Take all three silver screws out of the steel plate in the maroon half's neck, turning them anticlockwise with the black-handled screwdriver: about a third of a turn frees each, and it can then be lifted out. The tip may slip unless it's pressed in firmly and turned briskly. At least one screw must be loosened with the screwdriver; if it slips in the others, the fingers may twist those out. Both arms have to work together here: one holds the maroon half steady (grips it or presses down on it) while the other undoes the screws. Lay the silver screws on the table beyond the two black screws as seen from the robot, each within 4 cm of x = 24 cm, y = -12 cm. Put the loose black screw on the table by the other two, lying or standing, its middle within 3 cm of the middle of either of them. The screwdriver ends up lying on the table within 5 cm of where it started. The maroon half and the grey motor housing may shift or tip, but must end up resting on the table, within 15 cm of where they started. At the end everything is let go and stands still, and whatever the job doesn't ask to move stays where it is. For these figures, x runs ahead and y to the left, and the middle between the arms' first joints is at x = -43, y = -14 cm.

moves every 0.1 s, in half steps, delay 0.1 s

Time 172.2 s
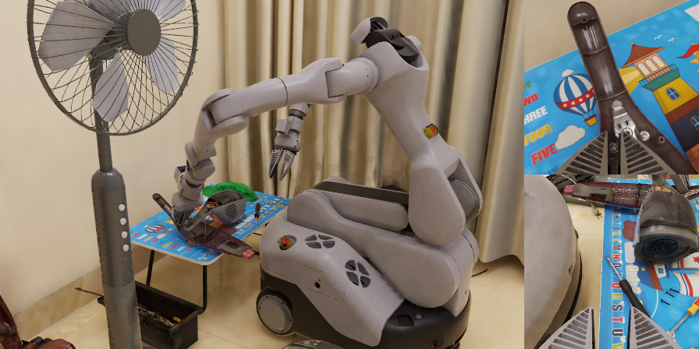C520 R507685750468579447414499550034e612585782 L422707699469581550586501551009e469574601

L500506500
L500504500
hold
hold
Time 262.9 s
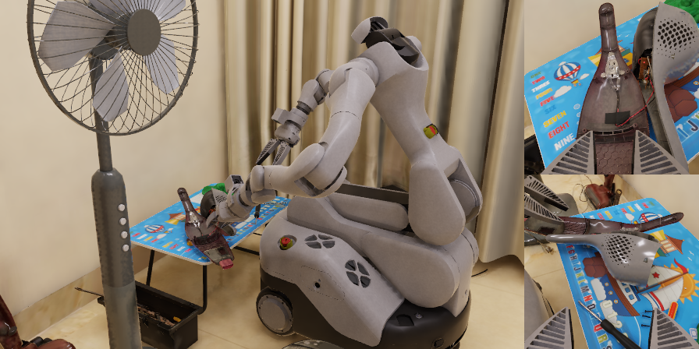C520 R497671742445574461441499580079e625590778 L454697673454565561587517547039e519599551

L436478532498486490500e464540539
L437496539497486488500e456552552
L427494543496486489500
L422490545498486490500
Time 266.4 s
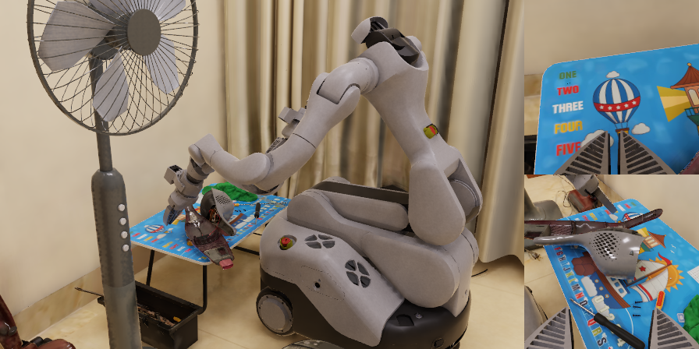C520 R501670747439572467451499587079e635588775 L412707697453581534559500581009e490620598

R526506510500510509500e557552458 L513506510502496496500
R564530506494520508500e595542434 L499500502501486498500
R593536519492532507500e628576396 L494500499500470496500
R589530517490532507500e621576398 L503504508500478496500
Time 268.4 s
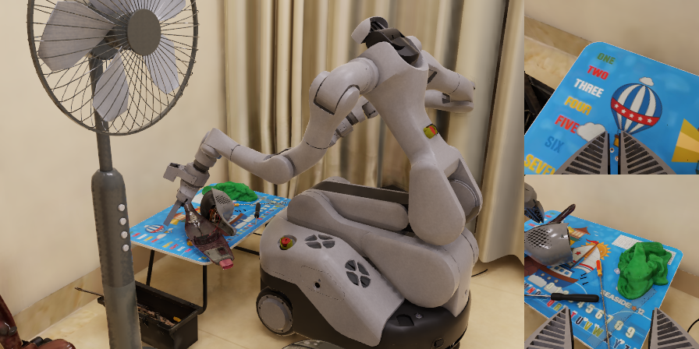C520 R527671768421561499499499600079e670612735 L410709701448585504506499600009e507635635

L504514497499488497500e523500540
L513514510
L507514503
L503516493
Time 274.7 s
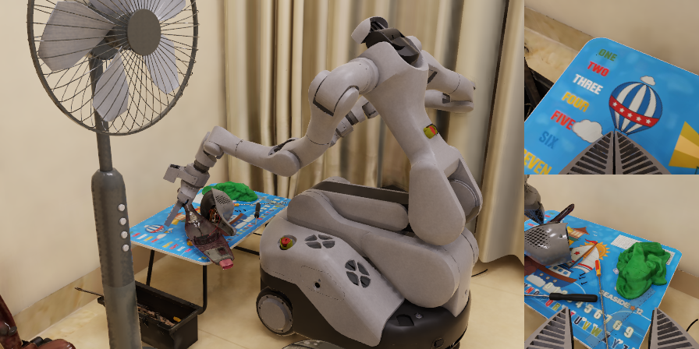C520 R527671769421561500499499600079e670612735 L410711703449586501501499600000e512634645

L502496510e505494518
L505496518
L504498515
L503498508
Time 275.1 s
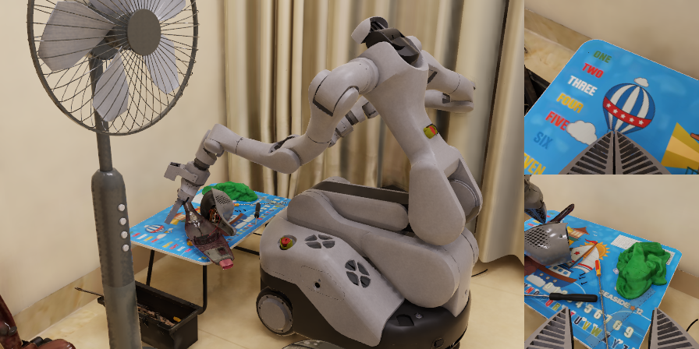C520 R527671769421561500499499600079e670612735 L410710705449586501501499600000e512633647

hold
hold
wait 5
L503478504
L506456507
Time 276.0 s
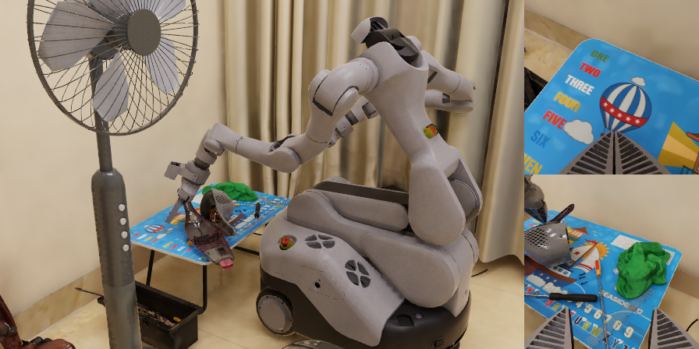C520 R527671769421561500499499600079e670612735 L411709705449586501501500600000e512632648

L511442523502510501500
L516438532501518503500
L516446532500526504500
L518458533502528505500
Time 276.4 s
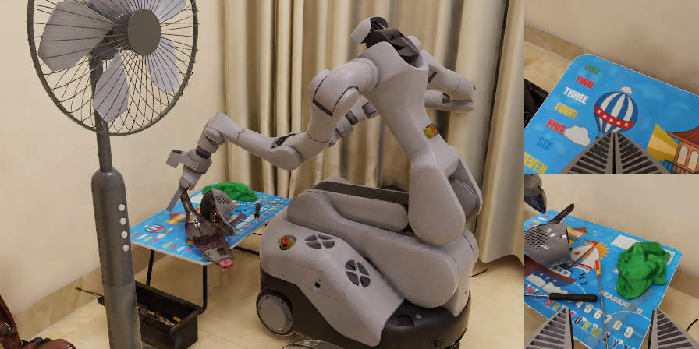C520 R527671769421561500499499600079e670612735 L412698709448585505508499600000e513632649

L510480516501518503500
L505498503500506500500
L504502502
L503502504
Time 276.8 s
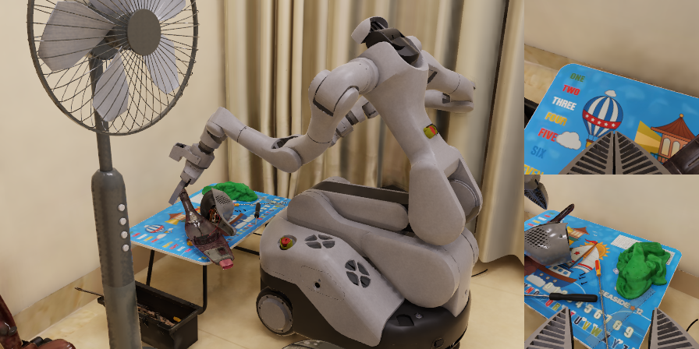C520 R527671769421561500499499600079e670612735 L414694712447584510518499598000e513633648

L503502504
L503502504
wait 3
L496514489499496493514
L493530477499490484510
L487540463498484477506
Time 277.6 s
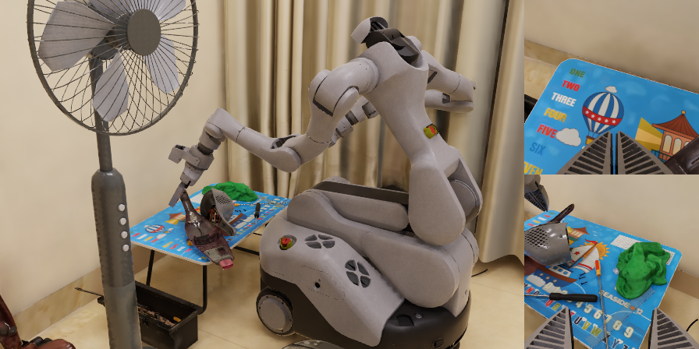C520 R527671769421561500499499600079e670612735 L414698709452587508515499599010e511631649

L485540466497484474500
L485522480499488484500
L482514487501490489500
L488524483499490488500
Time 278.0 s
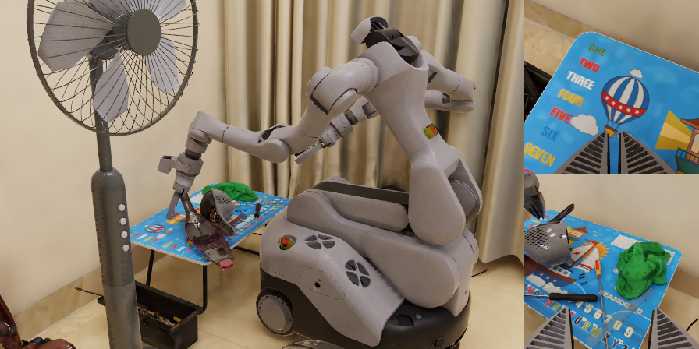C520 R527671769421561500499499600079e670612735 L412705704464593503506499600010e503625650

L487522481499492488500e468470507
L488508488498494495500e482478509
L494506504
L496512503501498498500
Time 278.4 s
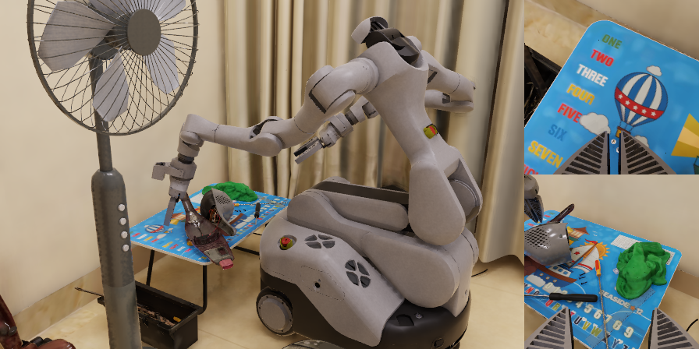C520 R527671769421561500499499600079e670612735 L411709701469595501502500600010e499622651

L495514496
L494510495
L495508497
L496508498
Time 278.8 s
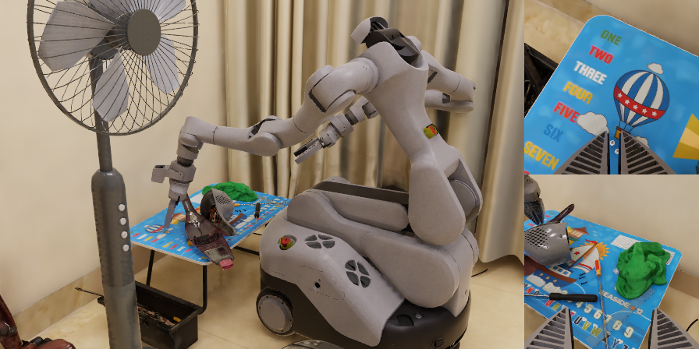C520 R527671769421561500499499600079e670612735 L411712701470595501501499600010e497621650

L496508498
L497510496
L497510496
L497506496e501496507
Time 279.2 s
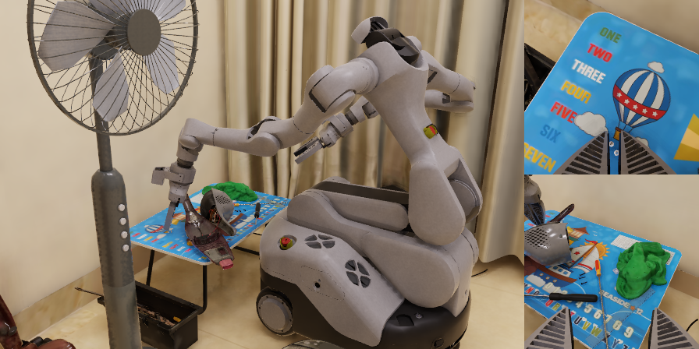C520 R527671769421561500499499600079e670612735 L411713701470595502501499600010e497621649

L497502496e502496510
L500496504
L498496504
hold
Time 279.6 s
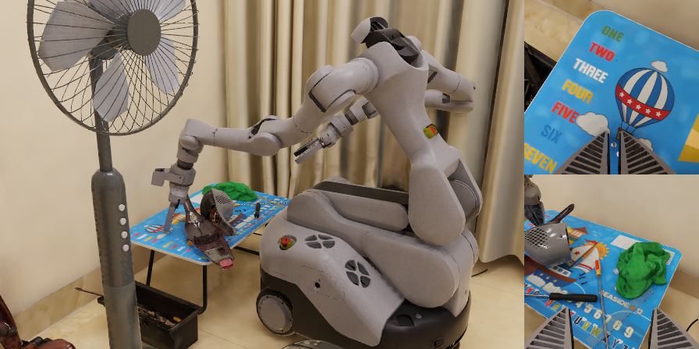C520 R527671769421561500499499600079e670612735 L410714700470595501501499600010e498621650

hold
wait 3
L500504500
L501508498
L499510497
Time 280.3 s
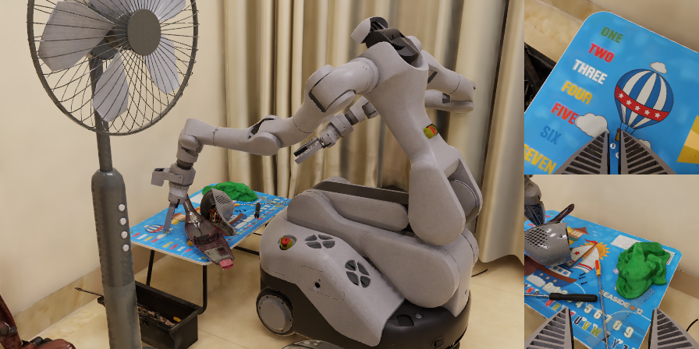C520 R527671769421561500499499600079e670612735 L410714701469595501501499600010e497621650

L500510496
L500506496
L499504497
L499506497
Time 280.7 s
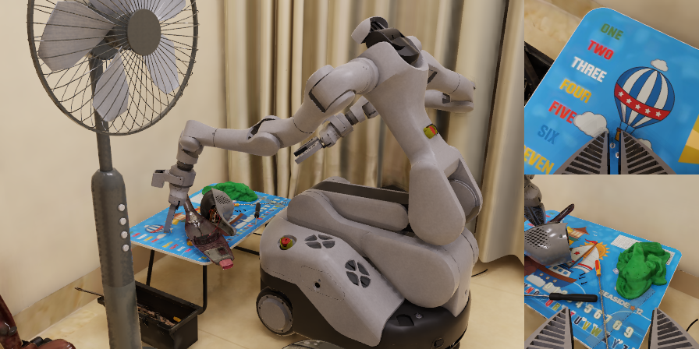C520 R527671769421561500499499600079e670612735 L411715701470595501501499600010e497621650

L497504496
L497502496
L497502496
hold
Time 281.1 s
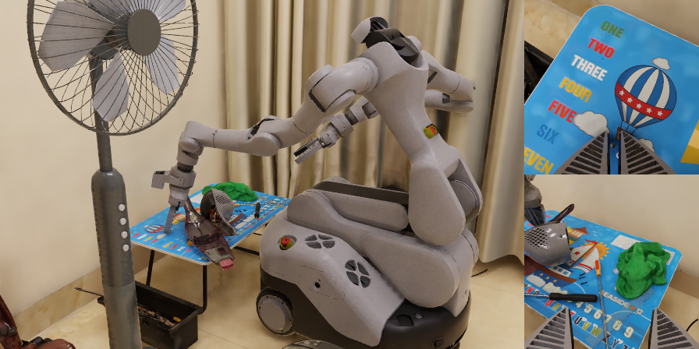C520 R527671769421561500499499600079e670612735 L411716701470595501501499600010e497621650

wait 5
L500502500
L502502501
hold
L503502499
hold
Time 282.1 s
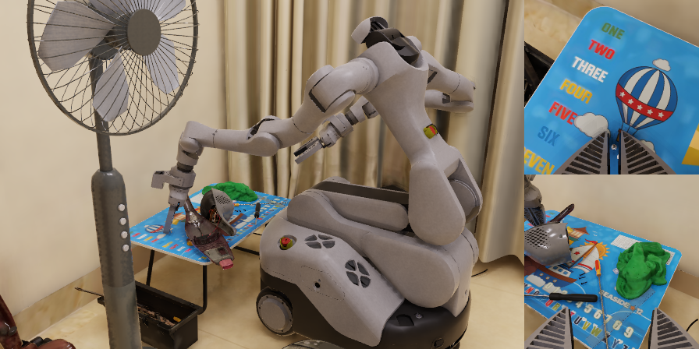C520 R527671769421561500499499600079e670612735 L410716700469595501501499600010e497621649

hold
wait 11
L502504501
L502504501
L502504501
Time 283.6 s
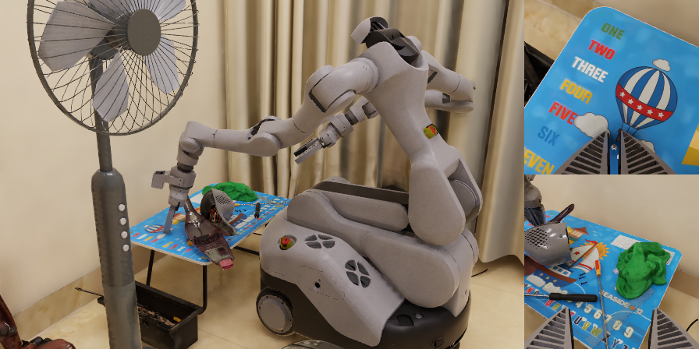C520 R527671769421561500499499600079e670612735 L410716700469595501501499600010e497621649

L503504499
L503504499
L503504499
L502504501
L502504501
L503504499
L503504499
L503504499
L503504499
L502504501
L502504501
L503504499
L503504499
L503504499
L503504499501500498495
L502504501501500498495
L503502499501500498495
